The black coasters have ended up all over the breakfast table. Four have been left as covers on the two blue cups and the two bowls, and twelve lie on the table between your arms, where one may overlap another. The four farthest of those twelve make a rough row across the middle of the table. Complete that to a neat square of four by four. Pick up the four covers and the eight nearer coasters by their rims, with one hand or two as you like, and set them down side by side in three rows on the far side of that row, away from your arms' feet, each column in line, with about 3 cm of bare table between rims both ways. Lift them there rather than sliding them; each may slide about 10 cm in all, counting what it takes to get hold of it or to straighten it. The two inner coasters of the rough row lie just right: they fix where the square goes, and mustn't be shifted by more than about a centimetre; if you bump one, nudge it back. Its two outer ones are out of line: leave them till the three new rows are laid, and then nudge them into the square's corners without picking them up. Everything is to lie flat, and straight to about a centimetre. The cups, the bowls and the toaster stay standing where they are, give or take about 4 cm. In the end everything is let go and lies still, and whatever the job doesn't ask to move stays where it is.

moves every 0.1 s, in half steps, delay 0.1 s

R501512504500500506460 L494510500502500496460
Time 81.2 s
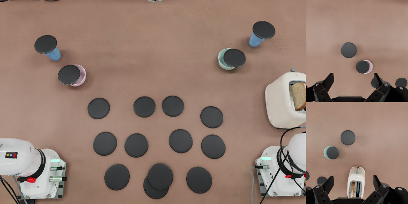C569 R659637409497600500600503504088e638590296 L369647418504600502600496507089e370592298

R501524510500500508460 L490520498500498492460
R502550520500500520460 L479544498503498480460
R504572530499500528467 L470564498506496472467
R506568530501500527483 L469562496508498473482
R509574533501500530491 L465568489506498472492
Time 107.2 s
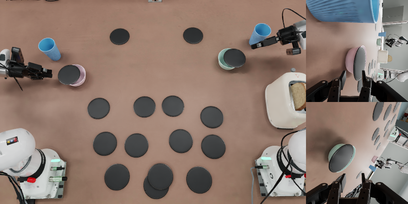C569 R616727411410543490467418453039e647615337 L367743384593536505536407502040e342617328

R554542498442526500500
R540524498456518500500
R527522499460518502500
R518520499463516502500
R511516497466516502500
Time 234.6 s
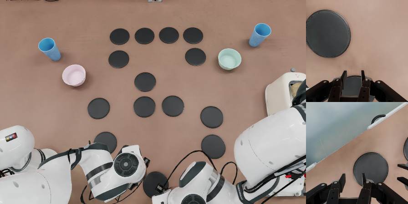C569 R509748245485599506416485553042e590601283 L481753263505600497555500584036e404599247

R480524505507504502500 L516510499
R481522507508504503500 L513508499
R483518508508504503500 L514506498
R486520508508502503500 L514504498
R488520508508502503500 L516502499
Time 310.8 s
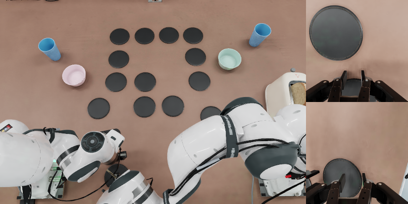C569 R460755251496598521518522404042e561635283 L451758279502600495598499519036e398593266

R495524491e490530524 L500512500
R495524491494500500500 L499512499
R493522493493502498500 L499510496
R494520494493502498500 L499510496
R493518493494502500500 L497510494e512508480
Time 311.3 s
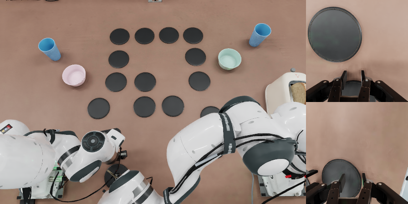C569 R460756251495598521518522404042e560637285 L451759280502600495598499519036e399593264

R493516493 L499508496
R493516493 L500506497
R500500500500500500500 L500500500
R500500500
hold
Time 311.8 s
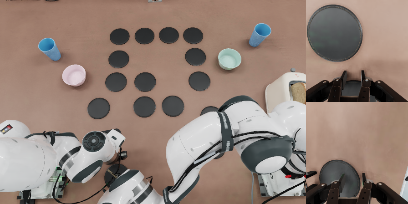C569 R460758251496598520518521404042e560638286 L451759279502600494598499519036e400594263

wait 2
R503502506499500499500
R503504511 L500502500
R501504516
R501504518 L500504500
R501504518 L500504500
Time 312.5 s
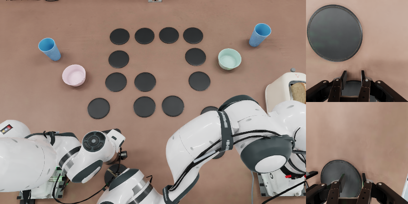C569 R460758253496598520517521404042e560638287 L451759279502600494598499519036e400594263

R501504518e501508524 L500506500
R500504520e499510525 L500506500
R500506520 L500506500
R501504516 L500506500e508506482
R502504514 L500506500e508506482
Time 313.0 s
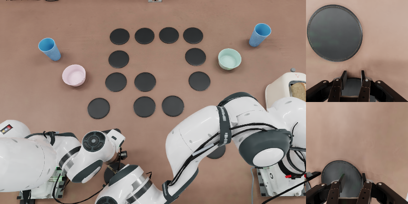C569 R459758254496598519517519403042e560639289 L451759279502600494598499519036e400594263

R502504514 L500506500
R502504514 L500506500
R502504514 L500506500
R502504514 L500506500
R502504514 L500506500
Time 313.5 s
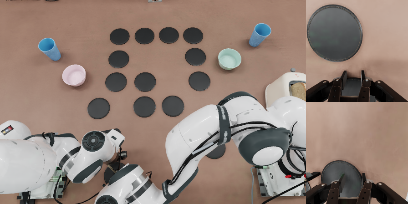C569 R459758254496598519517519403042e560639290 L451759279502600494598499519036e400594263

R502504514 L500506500
R502504514 L500506500
R502504514 L500506500
R502504514 L500506500
R502504514 L500506500
R502504514 L500506500
R502496514 L500506500
R502490514 L500506500
R501478516 L500506500
R501468516504498499500 L500506500
R500456517508500503500 L500506500
R497444520511502509500 L500506500
R497448520511502509500e517464506 L500506500
R500452520510502507500e517466506 L500506500
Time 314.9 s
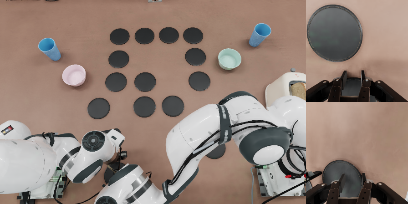C569 R459756254495598520518521404042e560638290 L451759279502600494598499519036e400594263

R501460521508504506500 L500506500
R502466520506504506500 L500506500
R502470520506504506500 L500506500
R502470520507504504500 L500506500
R501472518507504504500 L500506500
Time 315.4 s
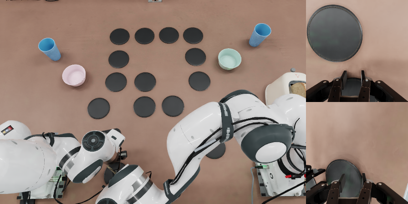C569 R459753255494598521518522404042e561637291 L451759279502600494598499519036e400594263

R500478517506504503500 L499506499
R501480516506504503500 L500506497
R501484516506504503500 L500506497
R501488516 L500506497
R501492516 L500506497
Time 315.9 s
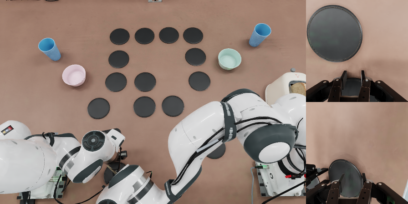C569 R459751255493597523516523404042e562636291 L451759280502600494598499519036e400594263

R501494513 L500506497
R501498513 L500506497
R501498513 L500506497
R501498513 L500506497
R501498513 L500506497
R501498513 L500506497
R501498513 L500506497
R501498513 L500506497
R501498513 L500506497
R501498513 L500506497
R501498513 L500506497
R500492517503502511500 L500506497
R499486523504502521500 L500506497
R501484527503504533500 L500506497
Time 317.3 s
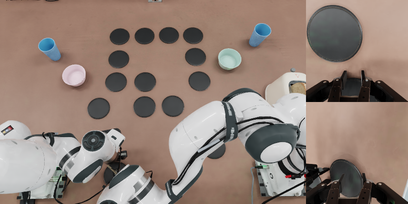C569 R459750255490597523515524404042e563633291 L451759280502600494598499519036e400594263

R503484533505504537500 L500506497
R503486535502502540500 L500506497
R505490537502500540500 L500506497
R502490540502490540500 L500506497
R502490542502482537500 L500506497
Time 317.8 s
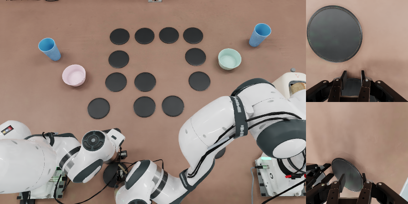C569 R458749256465591521510526404042e567626294 L451759280502600494598499519036e400594263

R498490544506472530500 L500506497
R496488545509466524500 L500506497
R493486545518466522500 L499506496
R489482544526470522500 L499506496
R490480542538482519500 L500506494
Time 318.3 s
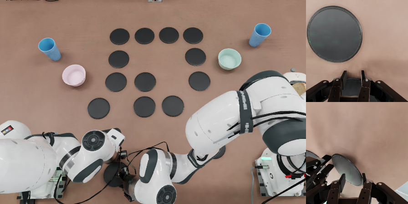C569 R458748256444582512529533410042e570622294 L451759280502600494598499519036e400594263

R491478539545492518500 L500506494
R491476537545502512500 L500506492e506504489
R491474534542510510500 L499506487e506504489
R492476532538512508500 L500506486
R495478530535514505500 L500506486
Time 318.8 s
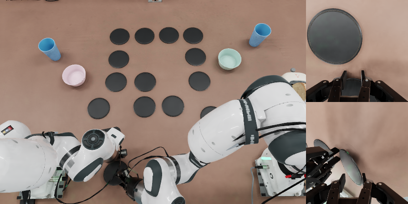C569 R457746261438572530528556422042e570620288 L451759281502600495598499520036e400594263

R503482500535514502500 L500506486
R509484478540518501500 L499506487
R512488464534518498500 L499506487
R512496458528516495500 L497506489
R508504459523516492500 L497506489
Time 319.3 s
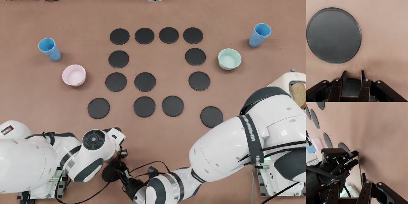C569 R457740265438558553515575436042e570620281 L451759281502600494598499519036e400594262

R505512468520516489500 L497506489e504504490
R502524470512512489460 L496506490
R501534466505508487460 L495506491e503502492
R502540468499504487460 L493506493
R504538469498504486473 L494506494
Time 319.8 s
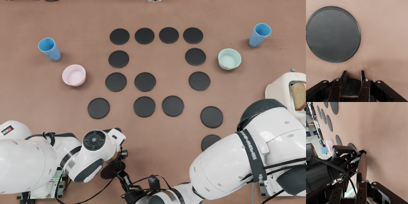C569 R457738265441551563510582443011e568622275 L452759280502600494598499519036e400594262

R505536468496502487489 L494506494
R505534473498502486491 L494506494
R505532479497502489492 L494506494
R503526486497502491493 L494506494
R502520493 L494506494
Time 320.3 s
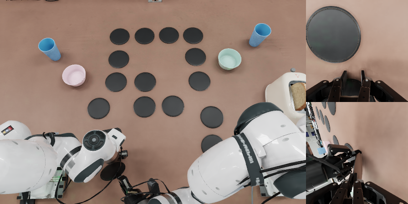C569 R458741261444554562514581443006e567624273 L452759280502600494598499519036e400594262

R501512501 L494506494
R500506508 L494506494
R500502511 L494506494
R498500513 L494506494
R498500513 L494506494
R498500513 L494506494
R498500513 L494506494
R498500513 L494506494
R498500513 L494506494
R498500513 L494506494
R498500513 L494506494
R498500513 L494506494
R498500513 L494506494
R498500513 L494506494
R498500513 L494506494
R498500513 L494506494
R498498513 L494506494
R500498514 L494506494
R500498514 L494506494
R500498514 L494506494
R500498514 L497500500
R500498514 L500494506
R500498514 L498490507
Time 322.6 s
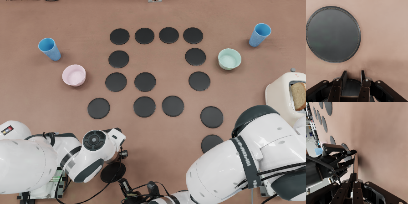C569 R458742260445555562515580442005e566625273 L452759280502600494598499518036e400594262

R500498514 L498484510
R500498508 L497486503
R500494500 L496486496
R500494494 L495488489496496498500
R500494492 L495488489494496497500
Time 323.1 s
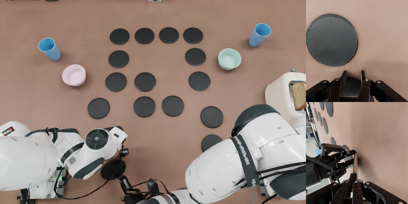C569 R458743262446555563514580442004e566625273 L452758283500600496599500517036e400594263

R500494492 L495490489494496497500
R500494492 L495490489494496497500
R502482487 L493480490494496497500
R502472482 L492470494
R508446482500502500496 L484456515494502497500
R516424482501504499496 L477446533494506497500
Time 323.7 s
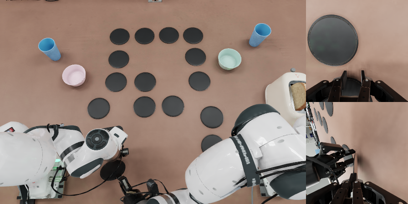C569 R457742261445556563514580442004e567624273 L452756284500600498599501517036e396592268

R525420503503506497496 L465448553493510496500e376478651
R535422525503508497496 L459450570490510496500e368484640
R544438541503508497496 L457450582492510494500e368492617
R555458564504510496496 L460454588490510493500
R560474578504508496496 L465460580490510493500
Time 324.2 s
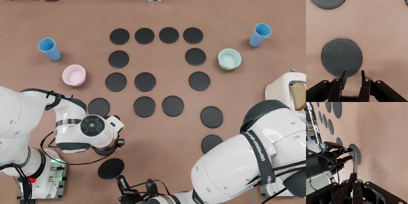C569 R458731265449556565513580441004e571619275 L446749297499600497599502511036e381590285

R563484586503508494496 L467468576494514494500
R555488566502506496496 L476478556496514496500
R553488568500506497496 L477482555499514496500
R553486568501506499496 L480482555500514497500
R556486579501508499496 L477482563500514497500
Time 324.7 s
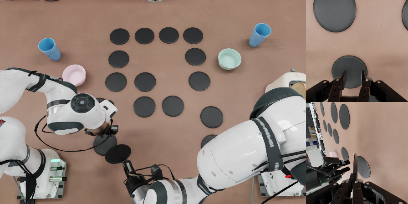C569 R464731280454557568512580441004e575614280 L441746307500600494600500506036e368590292

R551486565501506499496 L484482556500512497500
R551484568501506499496 L489482549500510497500
R551484571500506500496 L492484538500510497500
R555484581501506499496 L494486534500508497500
R546484566 L495488530500508497500
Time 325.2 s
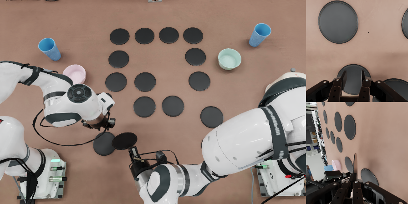C569 R470731294459558570511580441004e578611284 L438744314500600494600500502036e364591293

R549484569503506500496 L497490525501508499500
R548482570503506500496 L498490521501506499500
R549482578503506500496 L498492518501506499500e480504508
R542482565 L500492517e480504508
R542482568503502500496 L500492514
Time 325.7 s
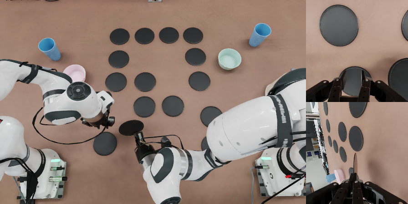C569 R476731309464559573509580440004e582608287 L437744316500600495600500501036e362591294

R543482572504502502496 L504492507
R546482580506502500496 L506494503
R539482565 L503496503
R539482567504500502496 L500500503
R541482569506500500496
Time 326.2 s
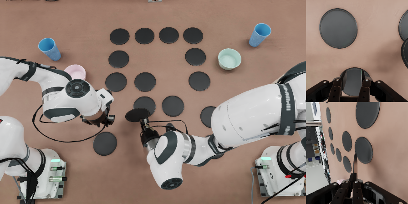C569 R482732323469559575507580440004e585606291 L438742317501600494600499499036e360591295

R543480577504502499496
R537480562
R537480565504500499496
R538480569506500500496
R542482579506502500496
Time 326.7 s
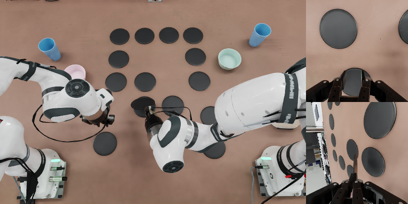C569 R488732337473559576506580440004e587605295 L438742317501600494600499499036e360591295

R537484562
R537484565504500499496 Le497502508
R538482566504500499496 Le497502508
R542482576504502499496
R534482562 L503498497
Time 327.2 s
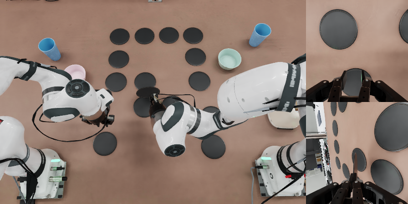C569 R493732352478559578505580441004e589605298 L437743317500600494600499498036e360592295

R535482563504500499496 L503498497
R534482567504502499496 L503498497
R536482576 L503498497
R528480562503500500496
R527482566503500500496
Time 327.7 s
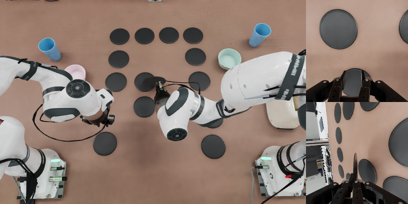C569 R500732366482559579504580441004e591605302 L438743317500600495600500499036e360592296

R525480570504502499496
R526482580504502499496
R520484564 Le488504508
R520488567504500499496 Le490504510
R521492571504502499496
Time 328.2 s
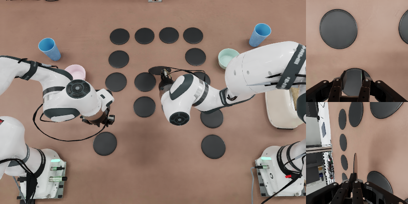C569 R506731380487559580502581441004e593605306 L438743317500600495600500499036e360592296

R522496581504502499496
R514500567
R514504570501500499496
R515508574503502497496
R516508584503504497496
